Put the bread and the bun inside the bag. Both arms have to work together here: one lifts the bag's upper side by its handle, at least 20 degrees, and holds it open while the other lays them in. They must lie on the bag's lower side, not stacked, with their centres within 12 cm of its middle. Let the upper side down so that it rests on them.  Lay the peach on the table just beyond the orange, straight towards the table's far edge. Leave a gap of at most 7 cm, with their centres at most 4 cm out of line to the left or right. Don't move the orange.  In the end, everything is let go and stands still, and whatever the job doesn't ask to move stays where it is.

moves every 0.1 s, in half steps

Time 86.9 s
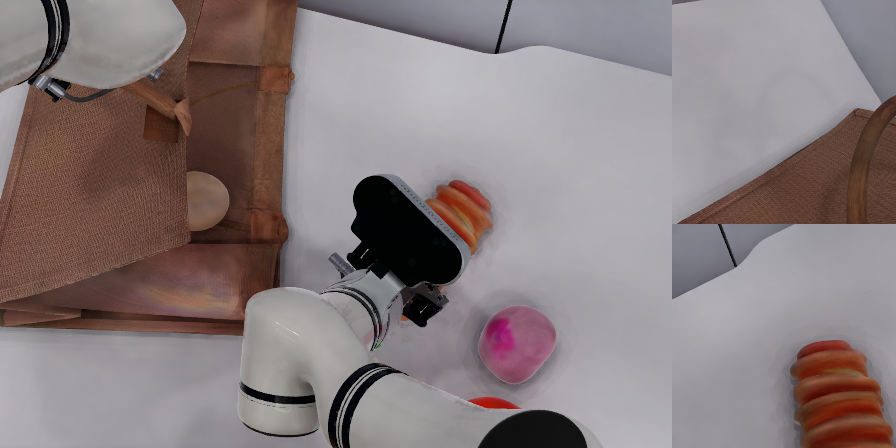C569 R519742332530582549573513433045e529641268 L450695360475589538557482580006e456584293

hold
R498474502
R497448505500496500490
R495438517504482497490
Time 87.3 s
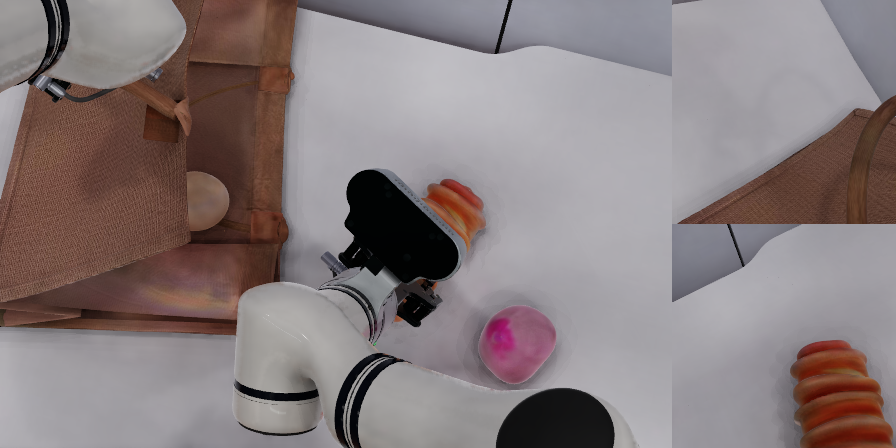C569 R517738330528583548574513434045e531639270 L450695360475589538557482580006e456584293

R497440525507470495490
R485450529509464494490
R478456533509464494467
R469470530507464495486
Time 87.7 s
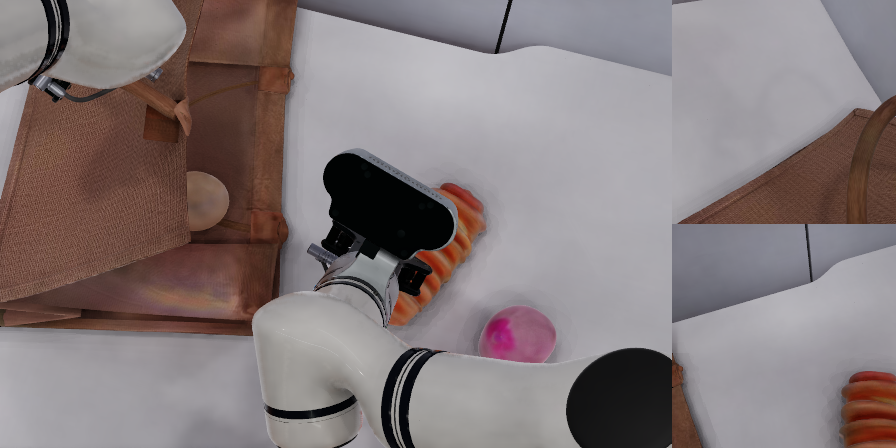C569 R511728335516580558590512458000e539631273 L450695360475589538557482580006e456584293

R469480528507466495500
R500500500500500500500
R500500500500500500500
R495498505502492498500
